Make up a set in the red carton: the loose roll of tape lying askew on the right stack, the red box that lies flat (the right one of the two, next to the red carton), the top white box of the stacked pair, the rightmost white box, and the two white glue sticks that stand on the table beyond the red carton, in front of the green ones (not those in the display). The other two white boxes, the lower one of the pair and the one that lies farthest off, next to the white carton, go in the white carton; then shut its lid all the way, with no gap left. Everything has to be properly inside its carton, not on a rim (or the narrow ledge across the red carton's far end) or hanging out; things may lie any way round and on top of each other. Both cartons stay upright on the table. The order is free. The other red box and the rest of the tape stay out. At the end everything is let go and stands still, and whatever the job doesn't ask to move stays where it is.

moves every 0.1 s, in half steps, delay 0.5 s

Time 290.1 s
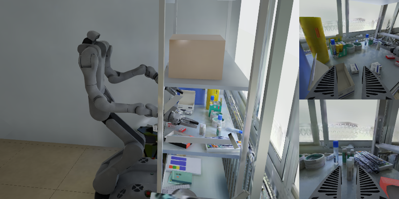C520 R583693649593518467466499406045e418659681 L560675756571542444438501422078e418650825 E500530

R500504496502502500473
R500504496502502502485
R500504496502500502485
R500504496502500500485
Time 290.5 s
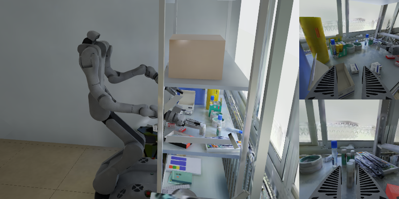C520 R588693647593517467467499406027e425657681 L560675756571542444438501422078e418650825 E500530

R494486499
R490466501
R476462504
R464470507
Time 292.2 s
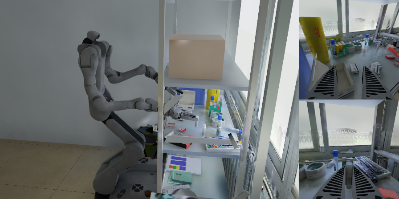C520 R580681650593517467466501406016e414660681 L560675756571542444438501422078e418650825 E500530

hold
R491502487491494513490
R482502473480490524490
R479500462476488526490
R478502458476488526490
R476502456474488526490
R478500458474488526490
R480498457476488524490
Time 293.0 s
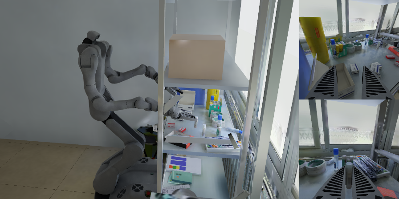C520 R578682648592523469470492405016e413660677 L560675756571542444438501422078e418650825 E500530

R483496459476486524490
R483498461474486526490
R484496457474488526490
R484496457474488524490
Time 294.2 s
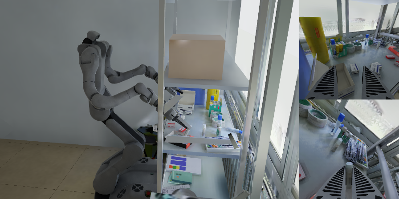C520 R563690628576559473516442420016e421650640 L560675756571542444438501422078e418650825 E500530

R506502479494498502490
R507510489
R504516498
R502518500
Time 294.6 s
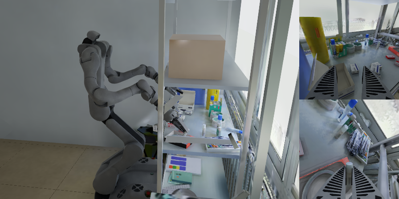C520 R558694622568567470534435432016e425642630 L560675756571542444438501422078e418650825 E500530

R502516500
R502514500
R502514500
R504508500
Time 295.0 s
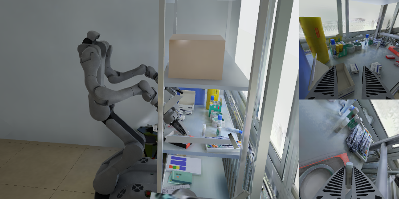C520 R559696619567567469535434434016e425641628 L560675756571542444438501422078e418650825 E500530

R504506500
R504506500
R502504500498500500517
R502502500498500500517
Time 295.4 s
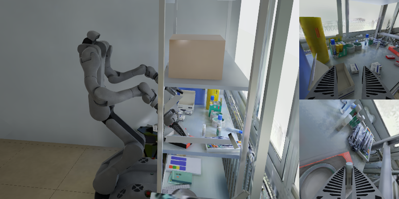C520 R559699619567567469535434434016e425642628 L560675756571542444438501422078e418650825 E500530

R504498500500500500515
R506494498
R506494498
R506494498
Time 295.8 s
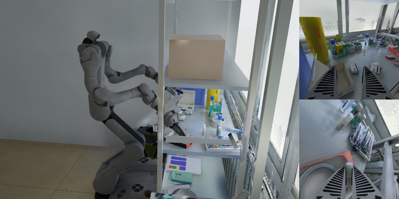C520 R558701619567567468536433434017e424642629 L560675756571542444438501422078e418650825 E500530

R504496500
R502496500
hold
hold
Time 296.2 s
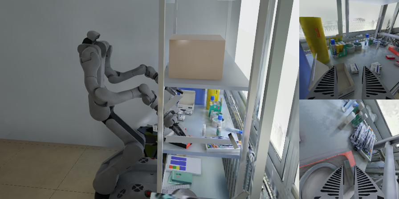C520 R558701619567567468536434434031e425642629 L560675756571542444438501422078e418650825 E500530

hold
R490484505
R481470510
R469472513
R463478515
R475474518508502497515
R488468521515502491515
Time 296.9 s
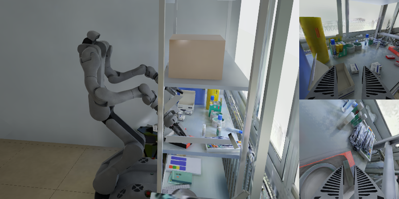C520 R559699619568567469535433435031e424642629 L560675756571542444438501422078e418650825 E500530

R500488526523502486509
R509512535529502482500
R511526539531502481500
R509530537531502483500
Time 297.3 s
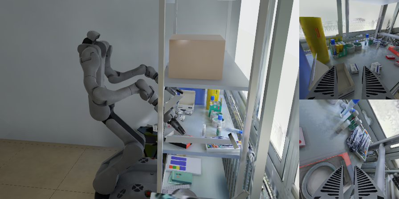C520 R555690621569565469533433433037e422642628 L560675756571542444438501422078e418650825 E500530

R511524535531502481500
R513522535530502479500
R511524535531502481500
R513522533531502481500
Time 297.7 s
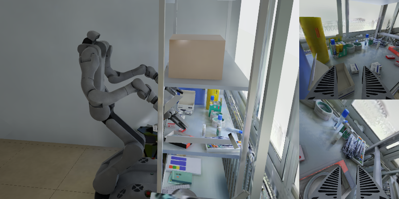C520 R559686626578559478523441422045e416646631 L560675756571542444438501422078e418650825 E500530

R515516531530504479500
R517516531532504479500
R516516529532504479500
R516514527530504479500
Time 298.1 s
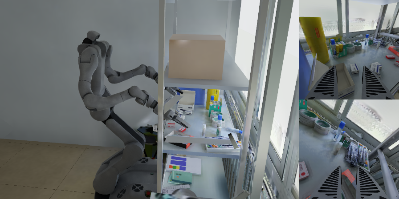C520 R563687631586550488514455412045e408652639 L560675756571542444438501422078e418650825 E500530

R507512517519502488500
R507510515517502491500
R509508517521502488500
R510510519521502486500
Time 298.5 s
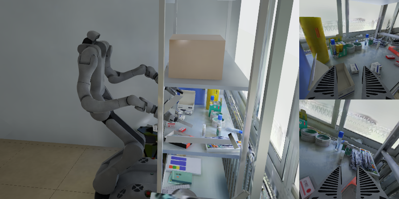C520 R568687637593537495506473404045e404656647 L560675756571542444438501422078e418650825 E500530

R505508510511502493500
R503508510510502495500
R505504512513502493500
R509504513515502491500
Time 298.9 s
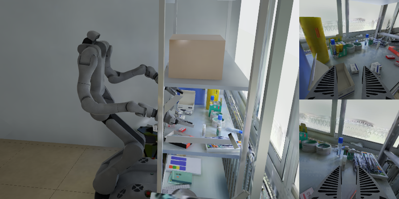C520 R571687640596528499503485401045e404658652 L560675756571542444438501422078e418650825 E500530

R511502513513500491500
R509502513513500491500
R505502510510500495500
R502502506
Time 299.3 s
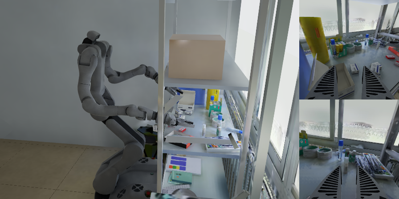C520 R572688642597523499501492400045e404660657 L560675756571542444438501422078e418650825 E500530

hold
R500502504
R500504502
R500504502
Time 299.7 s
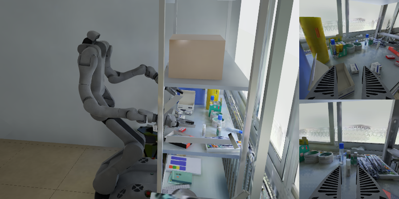C520 R573688644598517500501499400045e405660659 L560675756571542444438501422078e418650825 E500530

hold
hold
hold
R524510502
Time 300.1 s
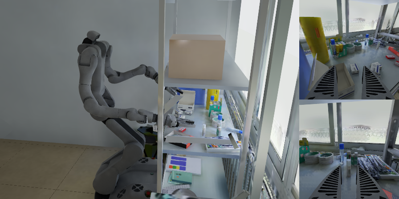C520 R574688644598517501501500400045e406660660 L560675756571542444438501422078e418650825 E500530

R548520502
R562516501
R566512498
R564508499
R562504499
